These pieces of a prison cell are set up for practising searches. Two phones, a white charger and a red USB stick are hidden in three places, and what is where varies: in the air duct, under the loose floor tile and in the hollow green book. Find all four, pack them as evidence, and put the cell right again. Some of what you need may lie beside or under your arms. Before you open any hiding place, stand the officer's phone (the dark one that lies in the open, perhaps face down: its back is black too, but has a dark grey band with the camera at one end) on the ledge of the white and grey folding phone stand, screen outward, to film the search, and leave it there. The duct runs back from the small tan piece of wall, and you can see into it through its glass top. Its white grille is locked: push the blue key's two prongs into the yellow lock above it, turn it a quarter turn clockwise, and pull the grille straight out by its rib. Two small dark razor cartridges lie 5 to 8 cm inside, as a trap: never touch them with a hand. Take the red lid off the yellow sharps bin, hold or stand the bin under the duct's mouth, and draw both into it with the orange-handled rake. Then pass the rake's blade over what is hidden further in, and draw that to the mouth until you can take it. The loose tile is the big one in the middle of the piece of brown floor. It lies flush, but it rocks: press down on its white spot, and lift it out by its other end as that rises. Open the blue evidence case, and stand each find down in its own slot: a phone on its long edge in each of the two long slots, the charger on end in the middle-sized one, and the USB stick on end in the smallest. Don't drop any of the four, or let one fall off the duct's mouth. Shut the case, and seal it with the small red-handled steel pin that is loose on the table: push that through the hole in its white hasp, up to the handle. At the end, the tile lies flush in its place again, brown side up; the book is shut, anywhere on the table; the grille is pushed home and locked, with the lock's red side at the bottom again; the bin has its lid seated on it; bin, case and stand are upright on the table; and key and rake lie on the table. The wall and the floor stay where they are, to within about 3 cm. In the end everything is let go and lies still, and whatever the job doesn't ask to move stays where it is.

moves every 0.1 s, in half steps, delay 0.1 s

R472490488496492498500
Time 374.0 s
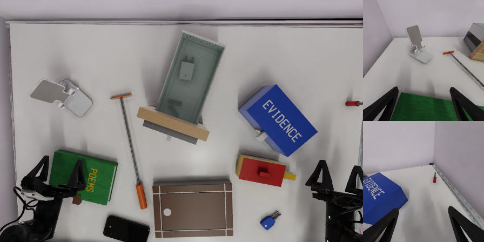C595 R603626211517528594598507480095 L411632213511536593599498489095

R447480477494486495500
R405464457487474491500
R375448446486466488500
R361458434480462483500
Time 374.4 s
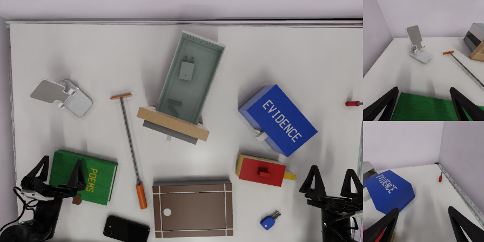C595 R591620207506529595600506492095 L411632213511536593599498489095

R362480431471464478500
R366498433466464474500
R369500432466466474500
R371500431471466474500
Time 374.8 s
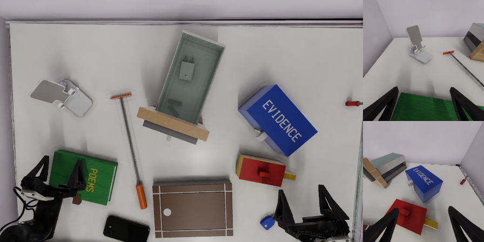C595 R566616197485539591598498517095 L411632213511536593599498489095

R370496430472468476500
R369496432475468478495
R368500433475468478495
R368508433476466476500
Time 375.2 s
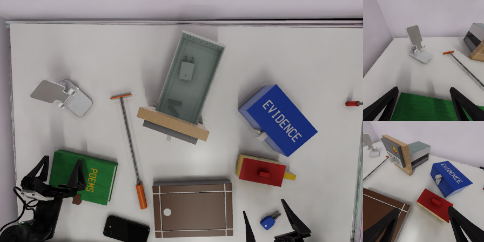C595 R542614186470552580591492540090 L411632213511536593599498489095

R368508433477466479500
R363504433479464480500
R358504431478462482500
R354506429475460483500
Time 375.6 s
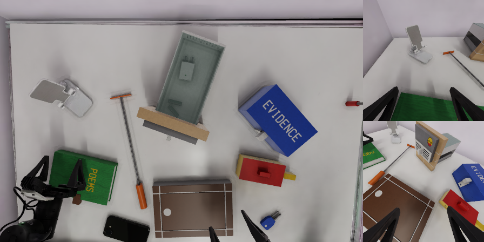C595 R520615177461563567580487558090 L411632213511536593599498489095

R354510426475458483500
R355516423475458483500
R355520420475456483500
R356526418476454481495
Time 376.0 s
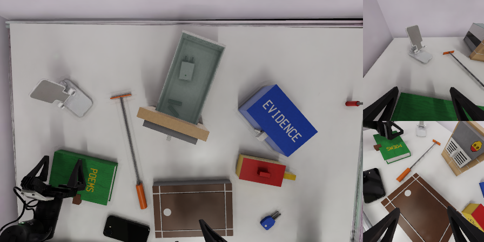C595 R496617167454573551566490574090 L411632213511536593599498489095

R356530418476452481495
R363536417477452479500
R370540417477452479500
R388542421479456480500
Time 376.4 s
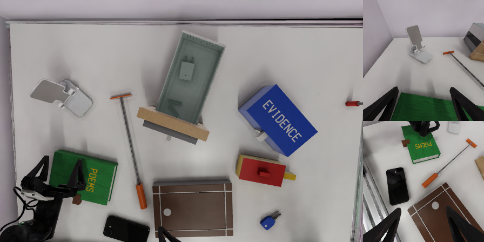C595 R472623158450580532548495587086 L411632213511536593599498489095

R403542427481458481500
R432546440484466483500
R453548451488474485500
R480544465492482489500
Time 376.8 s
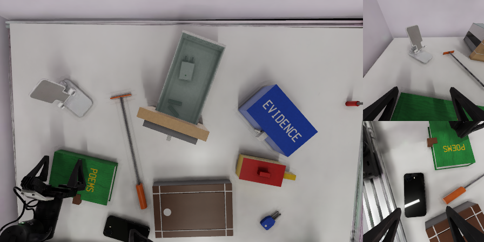C595 R457630151451585519534499594086 L411632213511536593599498489095

R492536476495488493500
R497516480497492496500
R495504484498494499500
R495502484498494499500
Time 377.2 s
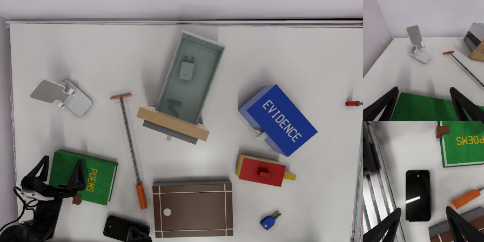C595 R457634150454587516532500595086 L411632213511536593599498489095

R497502485498494499500
R497502485500494500500
R497502485500494500500
R496502487
R497502489
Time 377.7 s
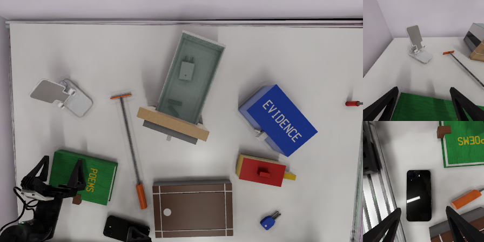C595 R457634149453587515530500595086 L411632213511536593599498489095

R498502495
hold
hold
hold
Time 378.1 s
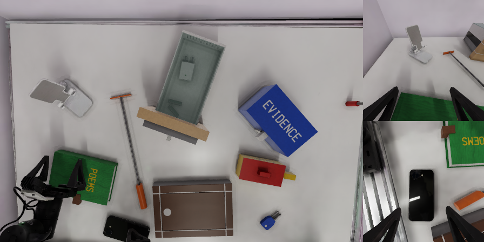C595 R456635148453587514529500596086 L411632213511536593599498489095

hold
R496522500500502500500
R493538496500504500500
R489550494
R494544495
R493534496499506502500
R493522501500506504500
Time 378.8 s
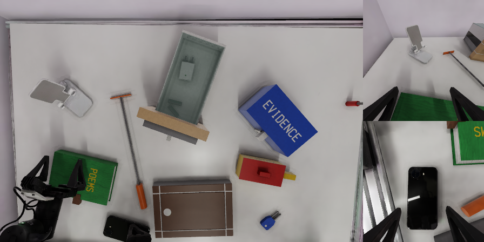C595 R456642147455588514528500596086 L411632213511536593599498489095

R492518503500506504500
R494520503501506503500
R495522502501506503500
R496522503499506502500
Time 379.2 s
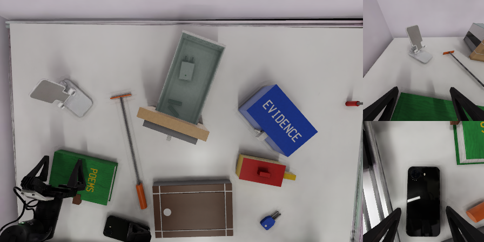C595 R455645147454587514529500596086 L411632213511536593599498489095

R497522501499506502500
R495516502499506502500
R497512501501506503500
R499506502
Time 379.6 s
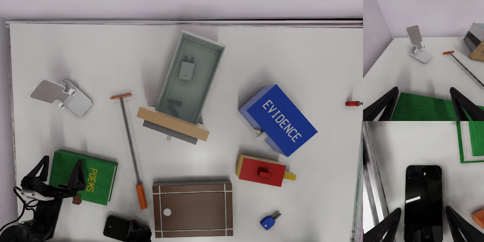C595 R454648147454587514529500596086 L411632213511536593599498489095

hold
hold
R497496501
hold
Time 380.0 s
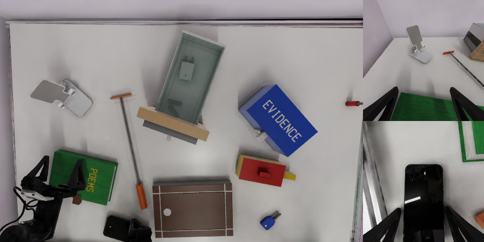C595 R454648147453587514530501595086 L411632213511536593599498489095

R501496503
R501496503
R500496504
R500494504
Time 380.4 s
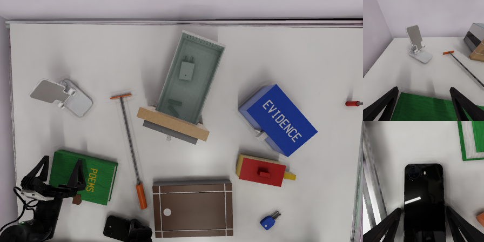C595 R454649147453587515531500595086 L411632213511536593599498489095

R499494502
R499494502
R499494502
R499494502500500500473
R499494502500500500473
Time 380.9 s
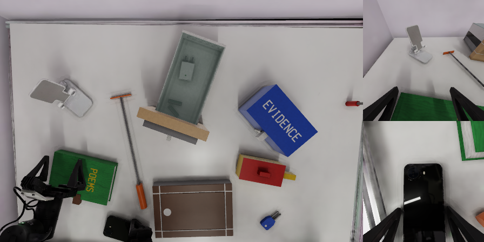C595 R454649147453587515531500595077 L411632213511536593599498489095

R499494502500500500482
R497494501500500500488
R499494502500500500488
R499494502500500500488
R499494502
R499494502
R500494500
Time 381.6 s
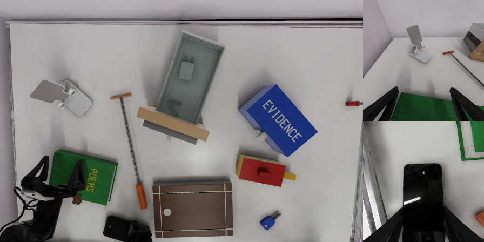C595 R454649147454587515531500595072 L411632213511536593599498489095

R497494501
R497496501
R497496501
R495496502
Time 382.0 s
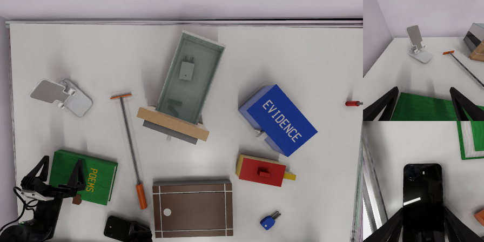C595 R455648147454588515531500595072 L411632213511536593599498489095

R495496502
R495496502
R495496502
R495498502
R496498500
R496498500
R496472500
R496446500
R492408507495502509490
R491378513491506513490
R491352531477512526490
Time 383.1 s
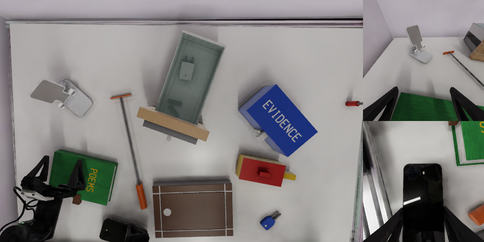C595 R453643147453587515532501595072 L411632213511536593599498489095

R486324545468518540490
R488308566461522554490
R489304578457522561490
R493318575456518567490 L518478487501506489500
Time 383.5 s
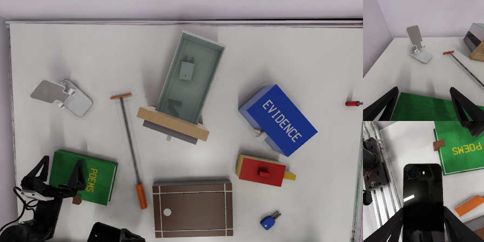C595 R451624156440580509540520589072 L411632213511536593599498489095

R500342565454512571490 L536458474502514479500
R512366558454506571490 L562422454503524459500
R517374558453500573490 L590392441506534445500
R529364562458494577490 L607388429504542437500
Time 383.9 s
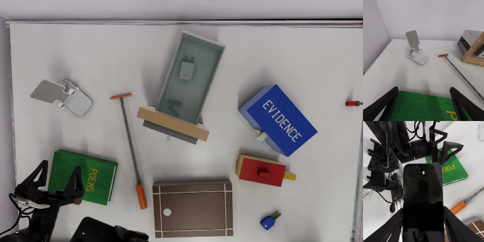C595 R454610169422562502541548577072 L416621209521529593598487483095

R541348564461490583490 L613400421497546433500
R559338556469482585490 L611418416489548431500
R573330547474476588490 L611424416486548432500
R575336525484470582490 L609420417486548432500
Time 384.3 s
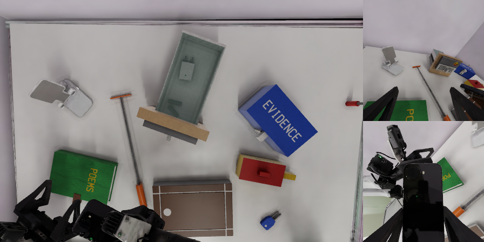C595 R463600184407536495525573563072 L431601199547512588583460461095

R576344506490464576490 L606412418488548433500
R564360481498462564490 L600408421489546434500
R555372468504462554490 L595400425491544435500
R540390458507466542490 L586396434495538436500
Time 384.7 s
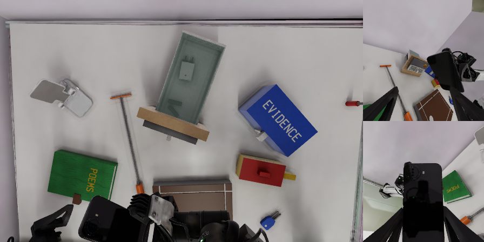C595 R471587191401507486498582557072 L447590187568498574556437446095

R530406455510470532490 L573388441500532439500
R525430461510478523490 L560388463505522446500
R520450470508484515490 L549392483508514455500
R516460477508490511490 L537412506508506468500
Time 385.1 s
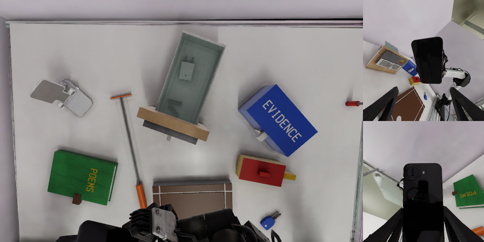C595 R473579187403497475483580558072 L459580179577484562532425441095

R515468481507494508490 L527428517508500477500
R515470485507496508490 L513442514509498482500
R514472487507496508490 L507454508509498487500
R514474487506496505490 L502462501508498489500
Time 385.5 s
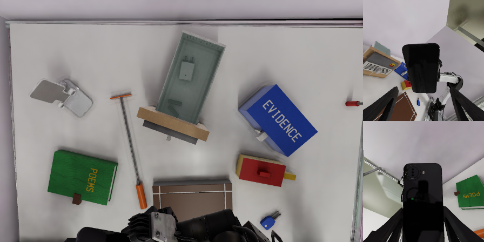C595 R473577186404495474480579558072 L463576181576480561527424441095

R512478490504498505490 L503462499507498490500
R507488495 L503466499507500490500
L503466499507500490500
R500510504 L500470500506500492500
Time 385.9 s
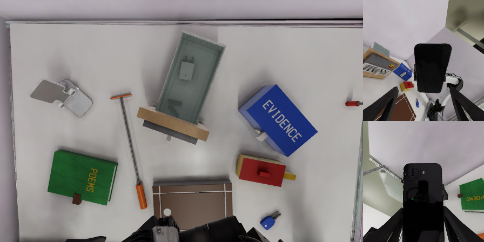C595 R475573184404493472476576560072 L463574181576477561525424440095

R499516506 L500480500505500496500
R497514505 L500490500
R497512505
R497510505
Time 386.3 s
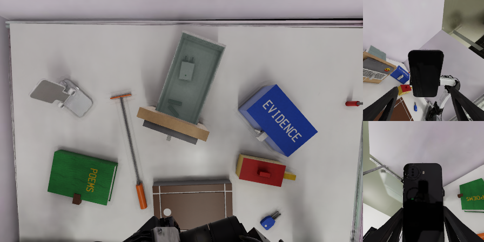C595 R475573184404493472477577560072 L463571181575474561524425438095

R498510504
R498510504
R498510504
R496508503
R496510503 L517496511
R496508503 L534488525
R496508503 L547484536
R496506503 L548484538501498503500
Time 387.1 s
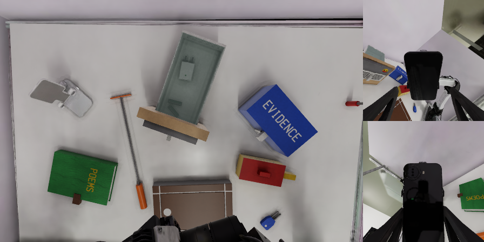C595 R475574184404494472477577559072 L467569183576474560523424439095

R497506501 L533488531
R497504501 L524488524
R498504504 L511494514503496504500
R498504504 L505498507503496504500
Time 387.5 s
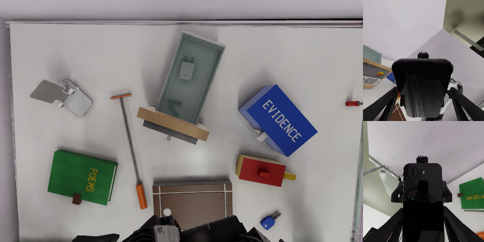C595 R475574184404494472478577559072 L472567188576475560523424439095

R497504501 L501500503503496504500
R499504502 L501506503
L501506503502498505500
L501506503502498505500
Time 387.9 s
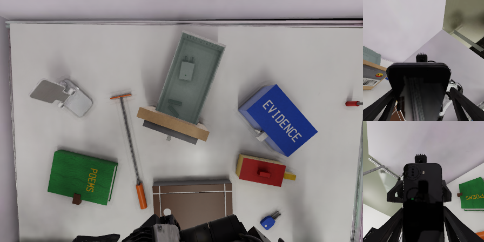C595 R475574184404494472478578559072 L472567188575474561523424439095

L501506503
L501506503
L499506502
L499504502
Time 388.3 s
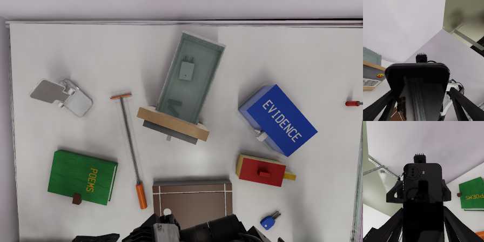C595 R475575184404494472478578559072 L472567188575475561525425438095

hold
hold
hold
hold
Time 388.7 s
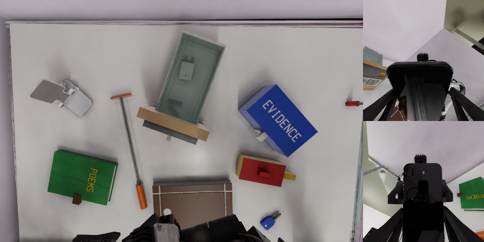C595 R475575184404494472478578559072 L472568188575476561526425439095

L498498499501500498464
L498498499501500498464
L498498499501500498476
L499494497504500497488
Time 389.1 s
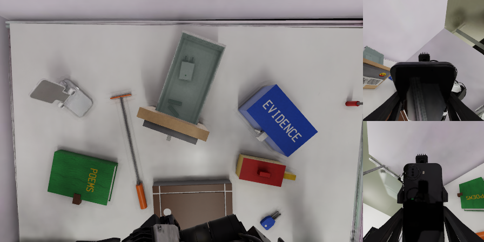C595 R475574184404494472477577559072 L472568188575477562526425440072

L499496497503500499488
L499494497504500497488
L499494497
L499496497
L499496497
L499494497
L499496497
L499496497
L499496497
L499496497
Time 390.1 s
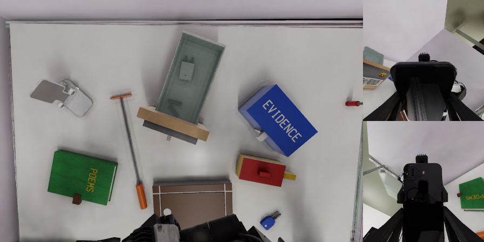C595 R475574184404494472477577559072 L472568189575476562526425439072

L499496497
L499496497
L499496497
L499496497
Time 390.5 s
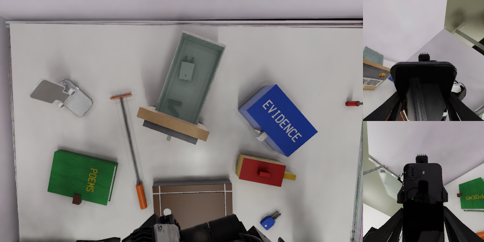C595 R475574184404494472477577560072 L472568189575476562526425439072

L499496497
R498500499500500500514 L499496497
R499500502500500500513 L499496497
R500500500500500500511 L499496497
hold
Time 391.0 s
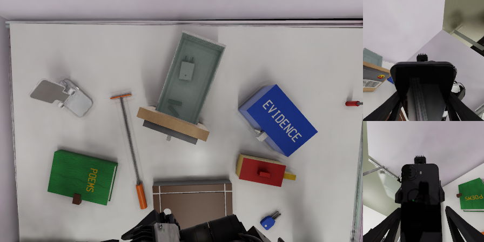C595 R474574185404493473478577559084 L472567188574473561525426437072

R500502496 L502508501495502502490
R500502496 L502506501495502502490
R500500496 L502508501495502502490
R500502496 L502506501495500502490
R520502501 L502508501495500502490
R538504509 L502506501
R553506512 L487510507487492507490
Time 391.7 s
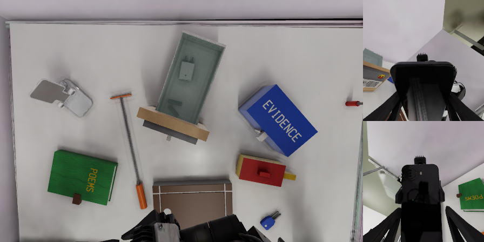C595 R475574185404493473478577560084 L472568188575475562526426438072

R563506513 L473516513481484515490
R555494502 L455524526469472525490
R548476491503496504500 L440532541461462532490
R532466483506494505500 L436546559453454539490
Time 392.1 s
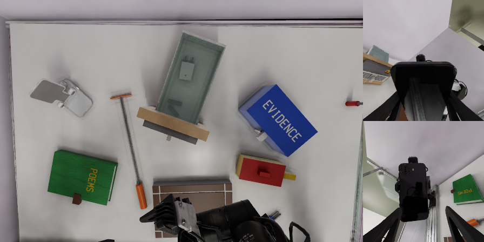C595 R482580190403495475481579558084 L468569188572487568535422447072

R522466480506494505500 L433556569450448544490
R516472481504496505500 L430568578446446548490
R513478484 L426574577445446550490
R512478486 L425572578445446550490
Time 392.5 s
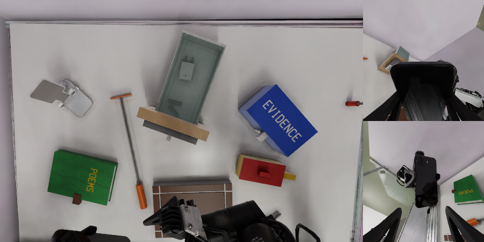C595 R484578189404494473479578559084 L460572196556514581557422474072

R512480486 L425576578443446549490
R511480488 L426580577443444549490
R508484493 L424576573444444547490
R504494497 L420570571446444548490
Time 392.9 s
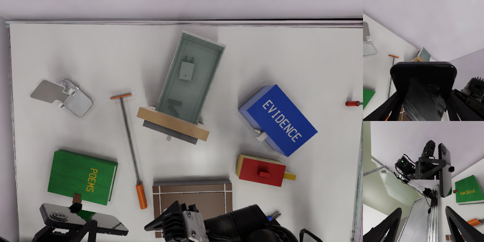C595 R485575187404493472477577560084 L454580207531545584575435507072

R502504501 L417566569448444547490
R498510504 L414564570448444547490
R498510504 L415564568447444549490
R498506504 L416562567446446551490
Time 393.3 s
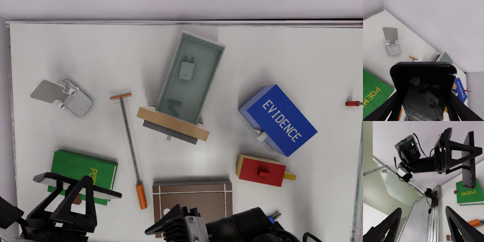C595 R485574187404493472477577560084 L447586220503567575581454537072

R498506504 L416562562446446551490
R498506504 L419558552449450550490
R498506504 L418554541452452549490
R499506502 L417550529457460543490
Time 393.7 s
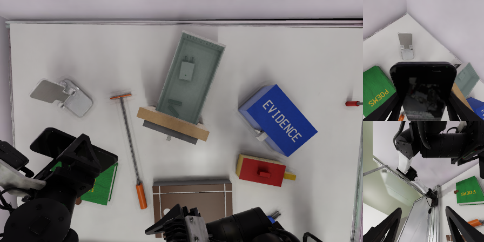C595 R485574187404493472477577560084 L443592234478579558576477560072

R497506501 L415546521463466541490
R497506501 L412540504471476534490
R497506501 L416530497478482529490
R497506501 L430522484481488524490
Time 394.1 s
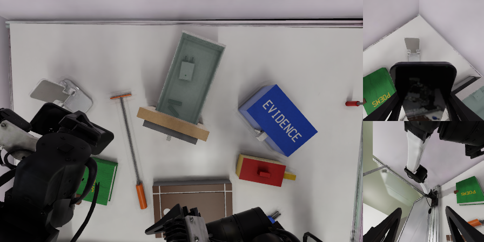C595 R485574187404493472477577560084 L437598241466582546571490570072

R497506501 L446512487487492520490
R499506502 L458510489490494520490
R497506501 L466510491491494518490
R499506502 L466510491491494518490
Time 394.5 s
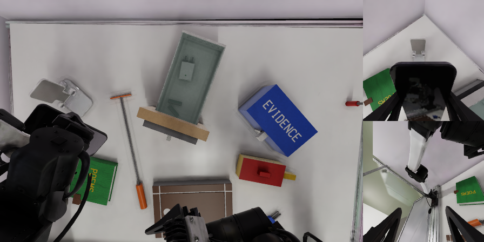C595 R485574187404493472477577560084 L435598240464582544570493571072

R499506502 L465510493493494519490
R499506502 L468514492492496516490
R497504501 L474512493494496512490
R499504502 L482510495495498509490
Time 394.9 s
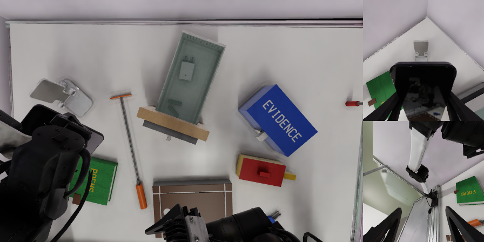C595 R485574187404493472477577560084 L432598240459581542569497573072

R499504502 L491510495495500506490
R499504502 L499510497
L503508499
L504502500
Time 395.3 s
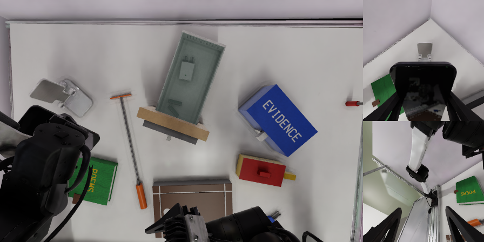C595 R485575188404493472477577559084 L430600239456581539568502573072

L504496500
L504494500
L504494500
L504494500
L504494500
L504494502
L502494501
L502494501
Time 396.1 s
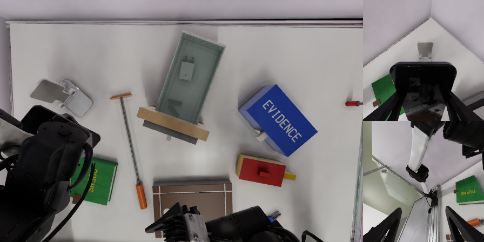C595 R485575188404493472478577559084 L430600239456581539568502573072

L484502519511500506490
L465510536519500515490
L445514555528500524490
L431494572542498528490
L438468576548498525490
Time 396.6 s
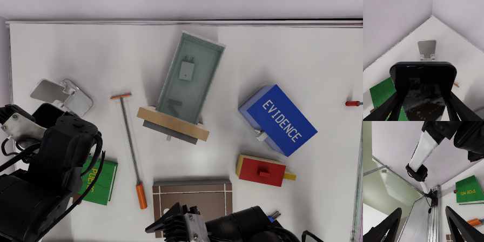C595 R485575188404493472478577559084 L425610242449576540569509572072

L438458580551500527490
L438458580553500528490
L445460571548500525490
L442462572548498525490
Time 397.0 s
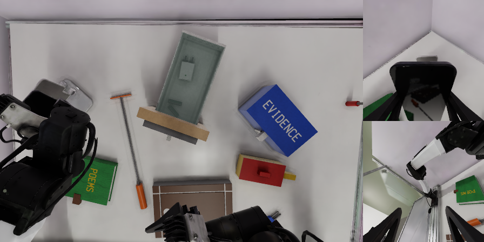C595 R485575188404493472478577559084 L416614250440562550569508572072

L448456570547498522490
L453456564544498520490
L462452552539498516490
L467452546533498510490
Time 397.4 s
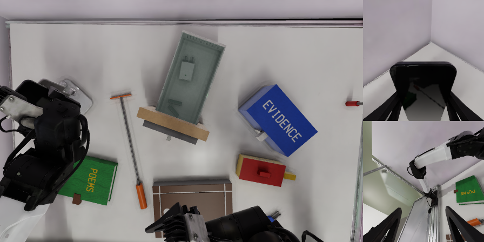C595 R485575188404493472478577559084 L409616257435550558569506572072

L473460538528498508490
L476466533522498505490
L481472524519496503490
L483480520514496503490
